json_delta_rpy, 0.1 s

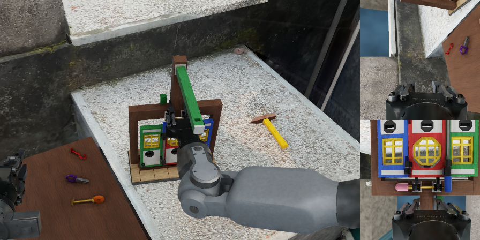R 723 -82 230, 99 12 -9, -12 99 0, 30. L 578 270 185, 94 0 -34, -34 0 -94, 36. Camera 2 3 869, 71 -10 -69, -7 -100 7

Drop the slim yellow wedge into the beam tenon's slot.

{"right": {"position": {"x": -2.9, "y": -0.8, "z": 0.1}, "grip": 0.00}}
